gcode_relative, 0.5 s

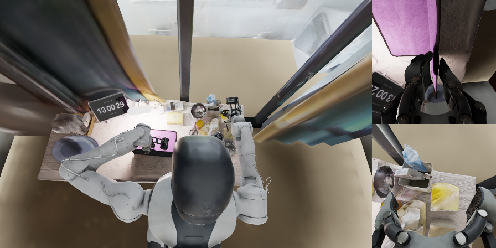R 564 -250 240, 81 12 -57, 15 -99 0, 121. L 278 244 218, -6 1 -100, -100 6 6, 9. Camera 44 36 1320, 34 -1 -94, 2 -100 2

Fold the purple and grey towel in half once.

T2 G91 G1 X55.9 Y-3.7 Z-10.3 A-0.1 B-1.9 C-0.2 S0.0
